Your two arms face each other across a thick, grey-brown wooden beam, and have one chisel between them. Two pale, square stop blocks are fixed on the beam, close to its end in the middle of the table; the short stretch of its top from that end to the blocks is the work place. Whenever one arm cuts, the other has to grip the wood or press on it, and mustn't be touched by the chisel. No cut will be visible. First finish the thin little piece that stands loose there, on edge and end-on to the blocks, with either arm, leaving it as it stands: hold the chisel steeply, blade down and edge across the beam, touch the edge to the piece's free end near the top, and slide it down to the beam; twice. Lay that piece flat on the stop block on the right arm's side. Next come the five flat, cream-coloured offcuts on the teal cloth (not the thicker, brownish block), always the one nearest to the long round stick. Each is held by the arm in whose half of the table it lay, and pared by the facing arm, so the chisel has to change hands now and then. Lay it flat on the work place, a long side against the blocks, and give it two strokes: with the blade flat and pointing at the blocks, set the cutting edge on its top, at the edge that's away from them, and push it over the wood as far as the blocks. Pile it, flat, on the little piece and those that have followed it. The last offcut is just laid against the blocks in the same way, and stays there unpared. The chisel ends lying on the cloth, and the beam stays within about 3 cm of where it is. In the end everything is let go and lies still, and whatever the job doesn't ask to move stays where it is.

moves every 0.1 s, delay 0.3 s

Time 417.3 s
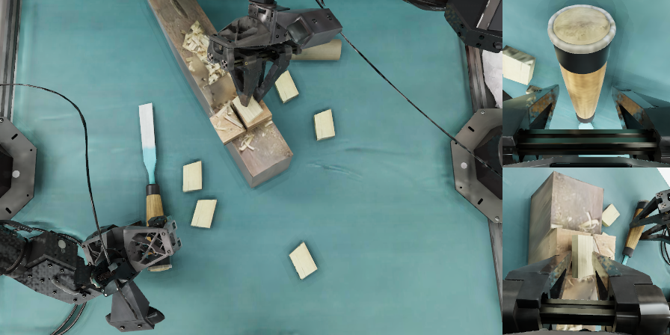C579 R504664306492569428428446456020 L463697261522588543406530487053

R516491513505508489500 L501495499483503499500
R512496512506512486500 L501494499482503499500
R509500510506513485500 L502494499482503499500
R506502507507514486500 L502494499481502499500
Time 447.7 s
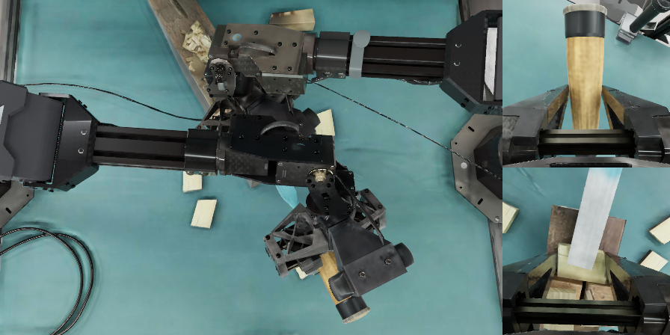C579 R507672292521594474423499436046 L531659244517583448410492458032

R501501504 L504499508500496500490
R500501503 L502500507500497500490
R500501503 L502500507501497500490
R501501503 L502500507501497500490
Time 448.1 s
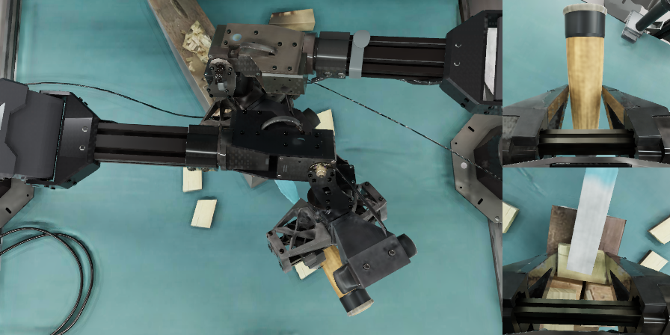C579 R507672292521594474423499436046 L532660246519584448411492455032

R501501504 L502500508501496501490
R500501503 L502500507500496501490
R500501503 L501500505
R501501503 L500500503
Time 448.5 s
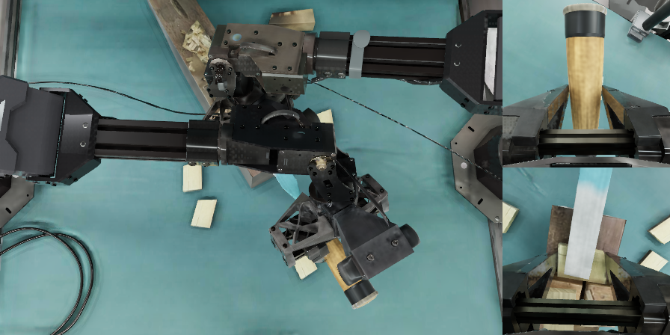C579 R507672292521594474423499436046 L534660248521584449413493452032

R501501503
R501501503
R500501503
R500501504
